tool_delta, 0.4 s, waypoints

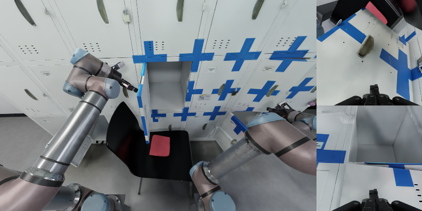R 830 746 636, -5 55 84, -100 0 -6, 0. L -140 464 553, 66 73 16, -50 28 82, 0. Camera 982, -2 73 68, 100 2 0

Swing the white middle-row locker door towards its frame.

R499499503500500500501 L493489512497496498499
